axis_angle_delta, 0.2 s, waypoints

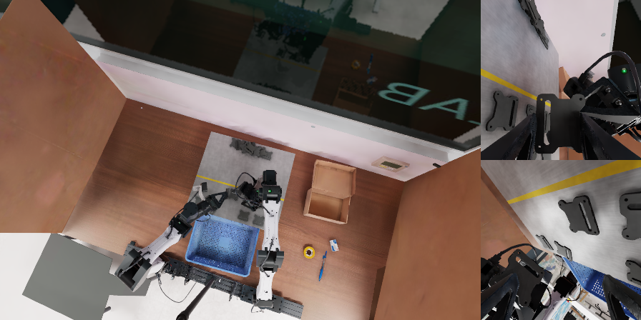R 394 -8 207, -20 72 -66, -40 -68 -62, 77. L 384 57 222, 78 -60 -21, 0 -32 95, 39. Camera 228 -86 1475, 25 10 -96, 31 -95 -1

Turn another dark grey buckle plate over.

right position: -1.0 -0.9 1.9; rotation: 0.01 0.77 -0.64 32.9
left position: -1.3 -3.2 -0.1; rotation: -0.98 0.17 -0.13 15.7; gripper: 0.0
